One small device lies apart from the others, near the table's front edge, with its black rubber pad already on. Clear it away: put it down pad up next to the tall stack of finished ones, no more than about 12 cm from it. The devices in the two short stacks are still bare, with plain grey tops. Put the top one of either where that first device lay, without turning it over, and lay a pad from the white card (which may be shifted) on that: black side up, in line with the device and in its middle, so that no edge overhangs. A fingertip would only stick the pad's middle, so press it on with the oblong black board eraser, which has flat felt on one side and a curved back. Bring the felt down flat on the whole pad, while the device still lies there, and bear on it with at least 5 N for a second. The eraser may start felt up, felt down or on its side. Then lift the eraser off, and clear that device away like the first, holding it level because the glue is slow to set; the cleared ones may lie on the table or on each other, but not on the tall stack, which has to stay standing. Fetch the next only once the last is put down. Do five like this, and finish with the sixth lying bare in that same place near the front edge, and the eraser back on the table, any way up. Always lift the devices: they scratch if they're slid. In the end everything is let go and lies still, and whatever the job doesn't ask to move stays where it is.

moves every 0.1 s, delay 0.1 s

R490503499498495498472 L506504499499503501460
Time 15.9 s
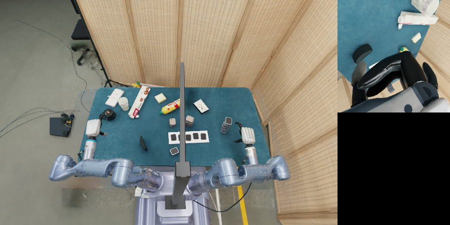C558 R608764379438564545508448585104e623699302 L397746383552570548496445584102e387683304

R480506497496490496472 L512509499498506502460
R474506496496487495491 L518511498497508502480
R474506496496486495500 L520512497496509502500
R474505496496486495500 L520511498497510503500
R475505496497486495500 L520510498497509503500
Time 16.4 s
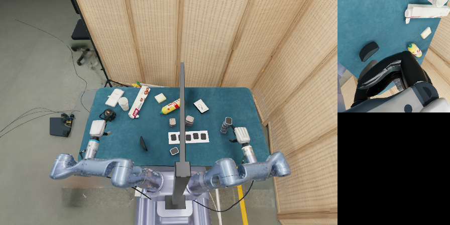C558 R596767377436572527485454587076e622697306 L405750382555575538510449586058e388683306

R474505496497486494500 L521509498497509503500
R474505496497486494500 L521509497497510504500
R474504496497486494500 L521509497497510504500
R474504495498486493500 L521509497497509504500
R473503495499486493500 L521508498498509504500
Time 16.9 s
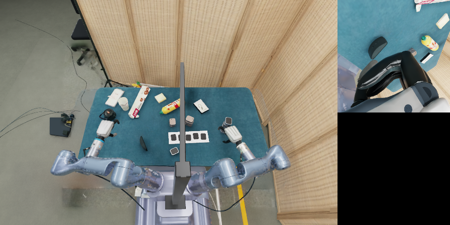C558 R584769376439579510462460583076e621693312 L414754381555579526525454585058e388683309

R473503495499486494500 L521507497498510504500
R473504496499485494500 L521508497498510504500
R473504496499485493500 L520509497498510505500
R473504496500485492500 L521509498498510505500
R473503495500485493500 L521509497498510504500
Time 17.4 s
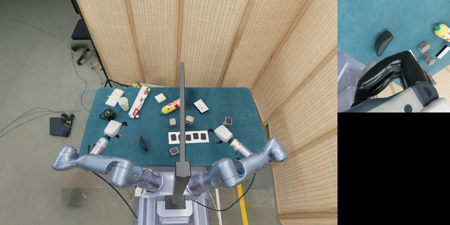C558 R569771374450586493435467569076e619689321 L426759380552584513544460580058e389683314

R473503495500485493500 L521509497499510504500
R473504496501485493500 L521511497499510505500
R473504495502485493500 L521512497499510505500
R473504495502485493500 L520512497499510504500
R472505495502484494500 L519513497499510504500
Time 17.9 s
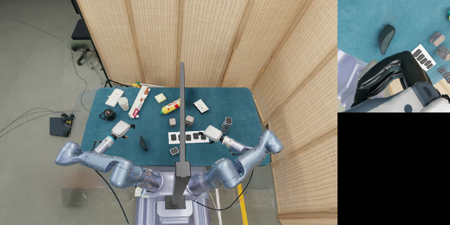C558 R555773371464592484416475548076e614685329 L436764379547588503560466572058e391684319

R472505495503484494500 L519514498499510505500
R472506495504484493500 L518516498500510505500
R472506495504484494500 L517517498500510505500
R471506494504484495500 L515519497500510505500
R471507495504483494500 L514519498500511505500
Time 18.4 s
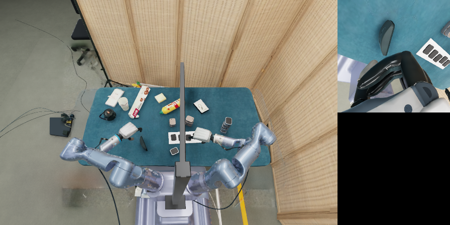C558 R541775369479596482404483521076e607684338 L445771378539592495575471560058e393688325

R472508495505483494500 L511522498500511505500
R473509496506483495500 L509522498501511504500
R472511495506483496500 L507522498501510504500
R472512496506483496500 L506520498501510504500
R474515496506483496500 L505516499501508503500
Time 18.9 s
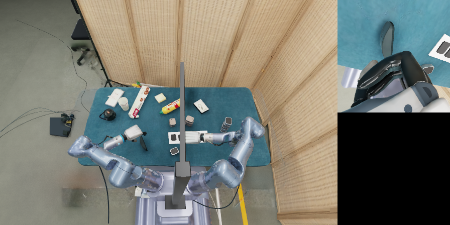C558 R527780367492599488401491490076e597686347 L448782377530595490587478545058e397694330

R477516496506484496500 L503512499501506502500
R486512496504489498500 L502507499500504501500
R491512497503491499500 L502504499
R493514498503491498500 L502503499
R492513497503491499500 L501503499
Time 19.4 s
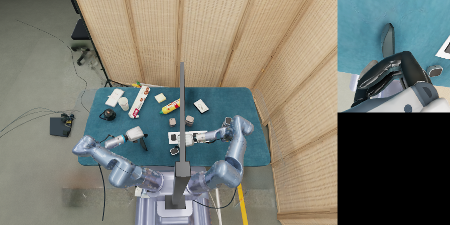C558 R520786366498600495405497471076e589690352 L449786377527596489589479540058e399698333

R494510498503493499500 L500502499
R497506498502496499500
R498506499501496500500 L500501499
R499508500501496500500 L501502499
R499508498501496499500 L501502499
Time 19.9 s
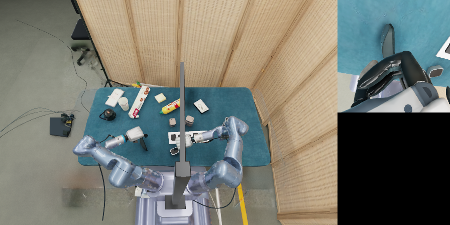C558 R518791366499600499408499461076e585695353 L449787377527596489589479540058e399699333

R499507498501496499500 L500502499
R499506499
R499505499
R500503498
R501502498
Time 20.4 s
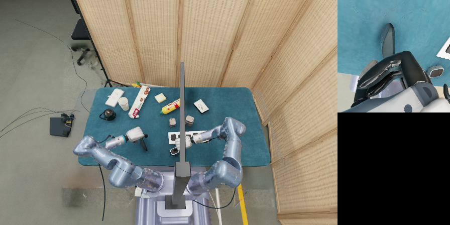C558 R518793366500600500409500458076e583698354 L449787377527596489589479540058e399700332

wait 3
R493505497 L500508498
R485509496 L499516496
R477513494 L500521495500499500500
R473516494 L501521497
R481520496 L501522499
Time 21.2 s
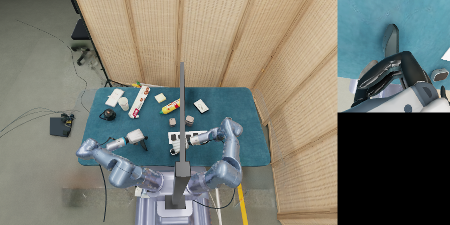C558 R512798364501600500410500457076e580701354 L449794376527596489589479540058e401706331

R490522499 L500522500
R496522500 L501516499
R499520498 L502509499
R500513498 L501504500500500500472
R500508498 L500501500500500500472
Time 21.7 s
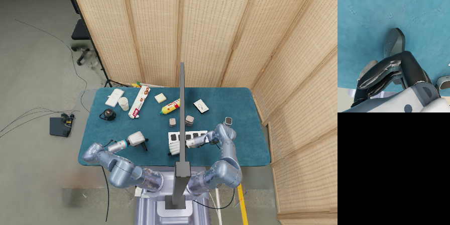C558 R508809363500600500409500457076e575712352 L449802376527596490589479540038e404715329

R499503499500499501479 L500500500500500500476
R500501500500499500479 L500500500500500500485
R500501500500500500475 L500500500500500500492
R500501500500500500484 L500500500500500500492
R500501500500500500486 L500496500500500500492
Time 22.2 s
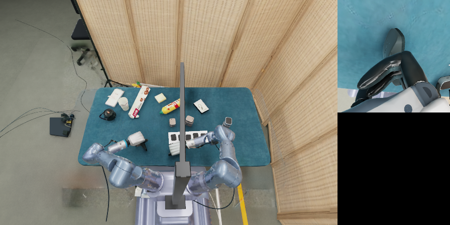C558 R508809363500600500410500457057e575713351 L449802376527596490589479540023e404714330

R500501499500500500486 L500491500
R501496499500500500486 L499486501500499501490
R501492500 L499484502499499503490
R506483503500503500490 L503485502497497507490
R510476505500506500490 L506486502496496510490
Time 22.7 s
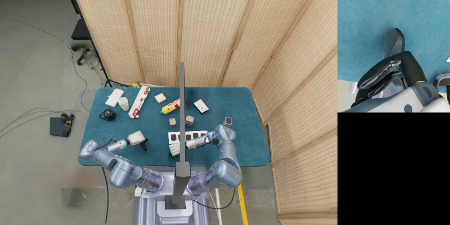C558 R509807362500600500409500458057e578711351 L450796374523597488589484542023e401705331

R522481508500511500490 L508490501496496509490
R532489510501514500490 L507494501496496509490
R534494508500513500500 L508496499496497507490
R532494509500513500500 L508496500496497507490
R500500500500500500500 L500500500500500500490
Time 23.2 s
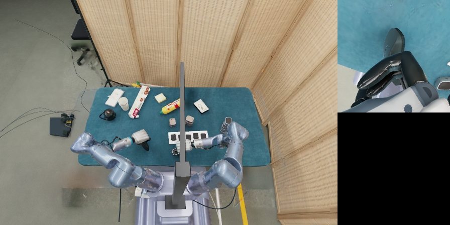C558 R523801365500600500403500477037e589704349 L454793373509598482588501548023e399693334

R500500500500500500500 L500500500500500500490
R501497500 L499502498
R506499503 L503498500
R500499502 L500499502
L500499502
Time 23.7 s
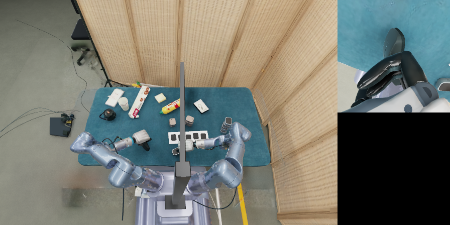C558 R523801365501600500403501476037e591703348 L454793373509598481588501548023e399691334

L500499502
L500499502
R500495500503497501538 L503498502499499502490
R500492498506494502538 L505497501498498504490
R501492497507493502520 L506496501498498504490
R502492496506493503506 L505497501498498504490
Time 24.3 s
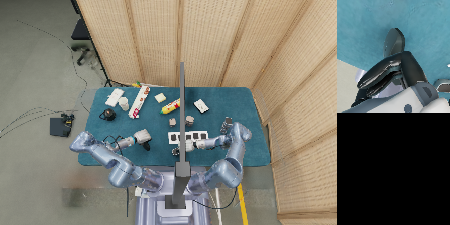C558 R523799365499600506404501471068e592703348 L456793374506598480587505549023e399689335

R502492496506492503500 L509498499496497506490
R503493497506492502500 L513500496494496509490
R502496498505495502500 L515501495492495509490
R502498499504497501500 L516502494491494508490
R501501499 L516502494492494509490
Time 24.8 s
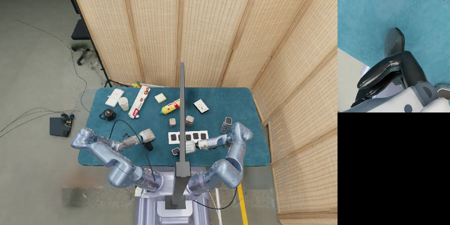C558 R524796363493598516408500460070e593703348 L461792373491596472582523553023e405685340

R500503499 L516504493492494509490
R500503499 L515505494492495509490
R499502499 L514506495492496510490
R500502499 L513507496492496510490
L513508496493496510490
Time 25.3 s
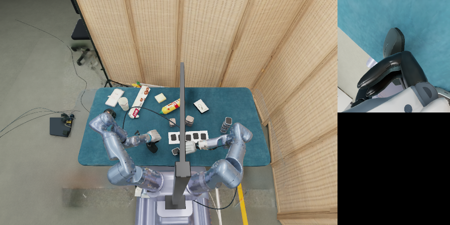C558 R524797364493598517408500460070e593703348 L468794370480589459572542555023e423680355

L509510497494496509490
L507510497494497508490
L504508498495498506490
L503507498496499505490
L501508498496499505490
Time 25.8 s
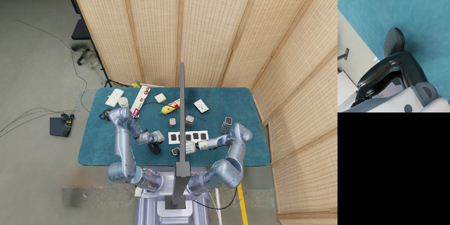C558 R524797363493598517408500460070e593704347 L473799369471580448562557554023e445677361

L501508499496499505490
L500507499498499503490
L499505499
L498504499
L498504501
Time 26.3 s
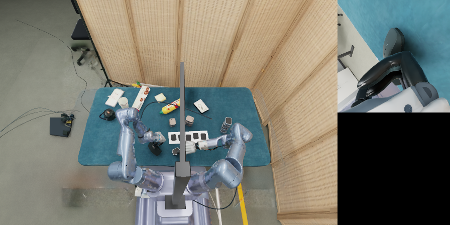C558 R524797363493598516408500460070e593704347 L473801369468577445559562552023e451678362

L499503500
hold
hold
hold
hold
R491502500 L499501500500500500526
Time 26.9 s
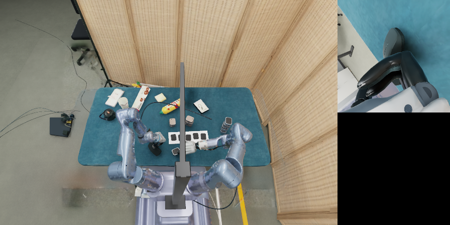C558 R524797363493598516408500460070e592704348 L473802369468577445559562552023e451679362

R483504500 L499501500500500500526
R473505500 L499501500500500500540
R468506500 L499500500500500500536
R475512499 L500500500500500500520
R485518500500499500500 L500500500500500500507
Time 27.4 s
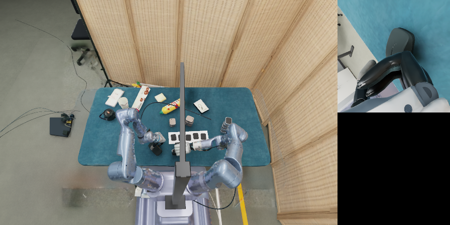C558 R514800363493598516408500460070e588707349 L473802369468577445559562552067e449680362

R494520501 L500498500503499493500
R498518500 L499496500507497485500
R499513499 L498495500508496483500
R499508499 L499495500508497483500
R499503500499500501483 L503484503506497489493
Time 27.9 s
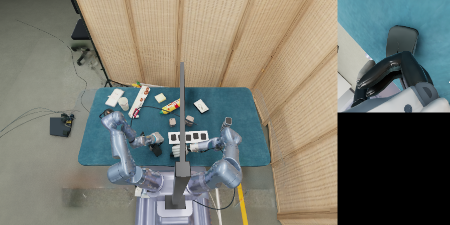C558 R511809363493598516409500459070e583715347 L473801369488587453568542560069e431684359

R500501500500500500483 L505474505503497495493
R500500500500500500475 L516473515503497496500
R500500501500500500484 L522479519502495495500
R501500502501500500486 L526480520502495495500
R500499500500500500486 L515488513502497497500
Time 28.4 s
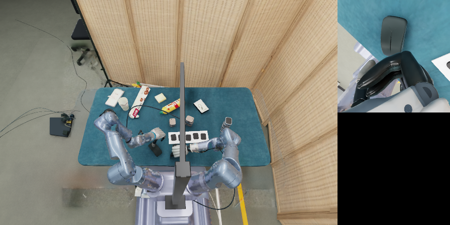C558 R511809363493598516409500459057e583716347 L479791374499589455567534566068e426682357

R500500500500500500486 L516491515503497497500
L522490519502496497500
L530487523503496496500
L520492514502497497500
R500497500 L519494513501497497500
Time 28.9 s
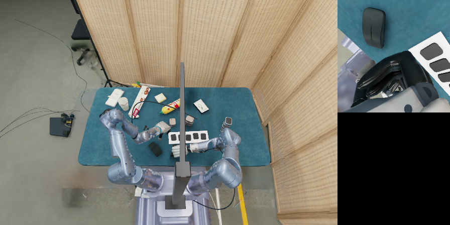C558 R511809363493598516409500459057e583716347 L490785383507591460564527572068e434679359

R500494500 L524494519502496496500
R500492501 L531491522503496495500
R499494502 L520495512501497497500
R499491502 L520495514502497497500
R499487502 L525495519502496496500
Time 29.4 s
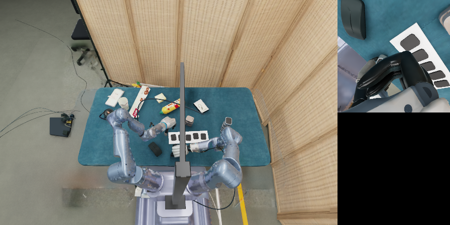C558 R511807362493598516409500459057e584714348 L499783391514592463560521577068e440680361

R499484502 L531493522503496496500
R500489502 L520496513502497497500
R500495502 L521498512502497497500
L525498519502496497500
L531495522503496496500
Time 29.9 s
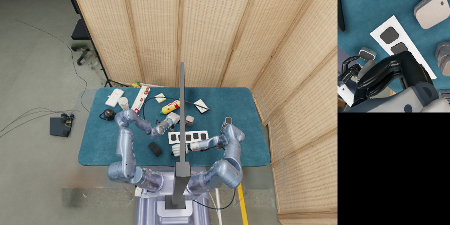C558 R511802362493598516409500459037e585709349 L510781401522593469555514582068e448683362

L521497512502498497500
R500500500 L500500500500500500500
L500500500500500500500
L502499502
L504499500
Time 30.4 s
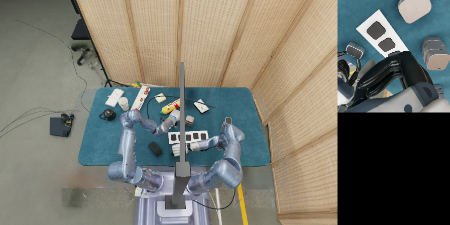C558 R511802363493598516409500459037e585709349 L516780406525593472553511584068e453684362

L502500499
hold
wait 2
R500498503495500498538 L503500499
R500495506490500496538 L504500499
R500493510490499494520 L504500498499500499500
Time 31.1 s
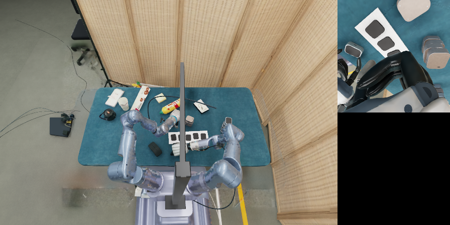C558 R511801363495600508408499460068e583707351 L517780405525593472553511584068e454685362

R500494509490499494506 L503500498
R500495508491499495500 L513500508501498497500
R500496507493499496500 L524500518502496496500
R500497505494499497500 L528500520503496496500
R499499501496499498500 L520501512502498498500
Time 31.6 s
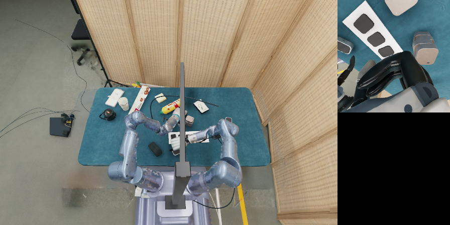C558 R511799367504599491408500460070e576702355 L525780412531592476549505587068e459688361

R500499501496498498500 L516503509501498498500
R500498501495499498500 L516503511501498498500
R499498502496499498500 L515503509501499499500
R499499500496499498500 L512503506501499499500
R500500501497498498500 L510503505
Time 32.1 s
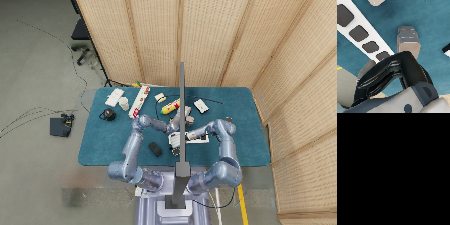C558 R511798369507598483408500460070e572702356 L532781417535592480546502589068e466693360

R500500500 L507503503501499499500
R500501499 L505503502
R500503498 L504505502
R500504498 L504505502
R500503498499500499500 L504506500500500499500
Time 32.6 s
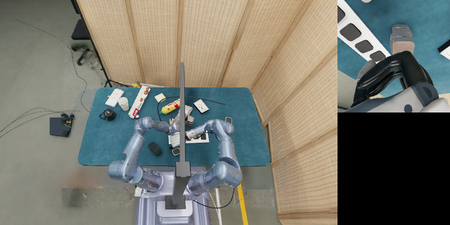C558 R511798369508598482409500459070e571703356 L534783419536591481545501589068e469696359

R501503498 L503505500
R501504499 L501505500
R500503498 L500503500
R500501498
R500501498
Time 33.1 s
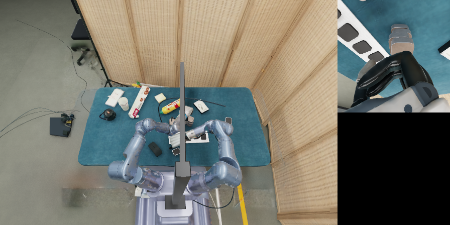C558 R511799369509598481409500459070e571704356 L535785419537591481545500589068e469698358

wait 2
R502504490499499500500
R503506482499498500500
R503513482499498500500
R503518488500498500500
R501520493
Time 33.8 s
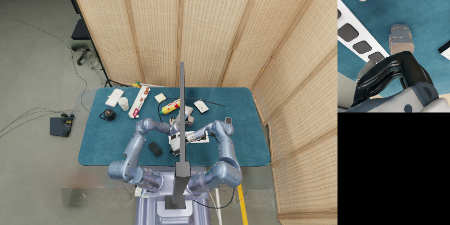C558 R512804363509598481410500457070e571707355 L535785419537591481545500589068e469698358

R500519496
R500513499
R500508498
R500503499500500500483
R500501499500500500483
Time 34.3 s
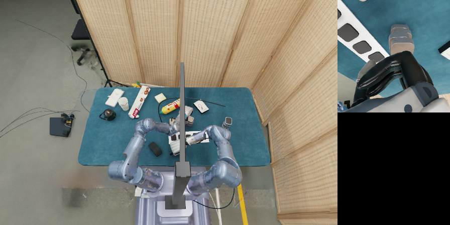C558 R512809362509598481410500456067e570713352 L535785419537591481545500589068e469698358

R501500500500500500474
R501500500500500500484
R501500500500500500486
R500501500500500500486
R500496500500500500486
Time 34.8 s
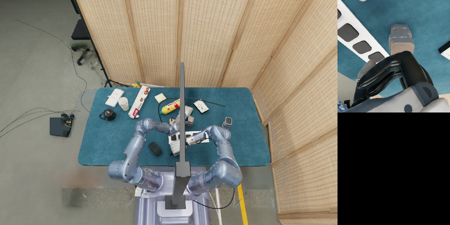C558 R512810362509598481410500456057e570712353 L535785419537591481545500589068e469698358

R500491500
R500483502
R499477503
R498484503
R498494503
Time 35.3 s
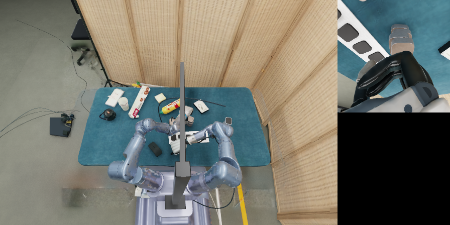C558 R512804361509598481410500456057e572707355 L535785419537591481545500589068e469698358

R499499501
R499499501
R499499501
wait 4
R512500503500506500490
R524500506500513500490
R535502507499518499490
R536501507499519500490
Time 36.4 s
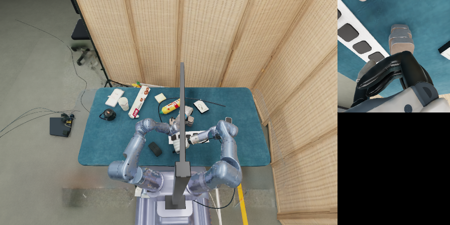C558 R518803364507598481406500467057e578704354 L535785419537591481545500589068e469698358

R524501504499512500490
R523500504499512500490
R529499505500516500490
R525501504499512499490
R524500504499512500490
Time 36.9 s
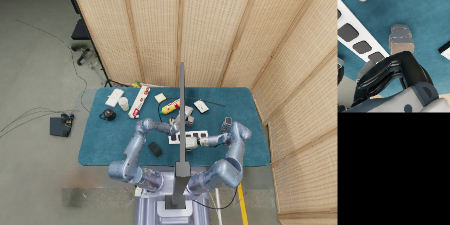C558 R532803367502598480400500491057e592702348 L535785419537591481545500589068e469698358

R530499505500516500490
R525501503499512499490
R523500504499512500490
R529499505500516501490
R524501504499512500490
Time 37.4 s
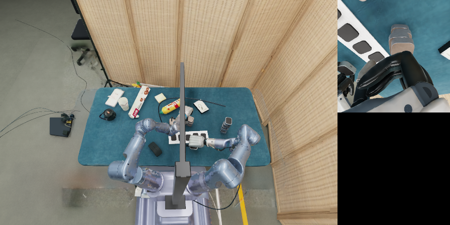C558 R547802370496598480402500518057e602700342 L535785419537591481545500589068e469698358

R523500503499512500490
R529499505500516500490
R525501503499513500490
R523500504499512500490
R529499506500516501490
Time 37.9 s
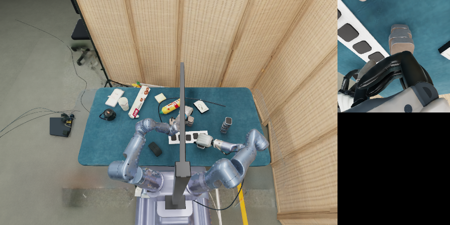C558 R558802372492598481408500538057e609700334 L535785419537591481545500589068e469698358

R524500504500512500490
R523500502499512500490
R528499505500516501490
R525501503500512500490
R523501503499512500490
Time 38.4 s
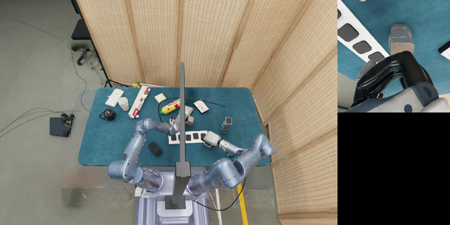C558 R572802375488598483420500559057e614700327 L535785419537591481545500589068e469698358

R529500506500516500490
R524501503499512500490
R522501502499512501490
R529501506500515500490
R524502503500512500490
